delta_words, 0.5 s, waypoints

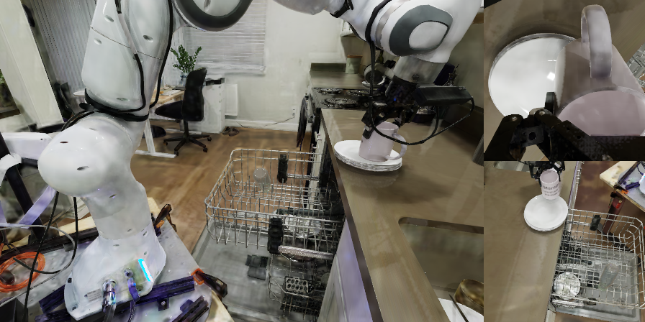R 387 236 625, -9 97 24, -96 -2 -28, 83. Camera 580, 0 45 89, 100 0 0

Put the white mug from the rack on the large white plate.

R right 21 up 5 away 64 cw 2 tipright 1 close 40
